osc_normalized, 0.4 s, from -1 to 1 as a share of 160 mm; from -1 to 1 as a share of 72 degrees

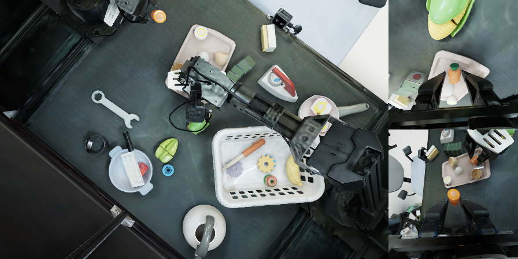R -51 -254 139, -34 56 -75, 93 8 -36, 26. L -5 -75 19, -9 -5 -99, 62 -78 -2, 41. Camera 159 42 757, -7 -5 -100, -62 78 0

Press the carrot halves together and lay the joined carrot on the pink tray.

[0.000, 0.000, 0.000, 0.000, 0.000, 0.000, 1.00, 0.001, -0.001, -0.003, 0.004, -0.001, 0.001, -0.20]
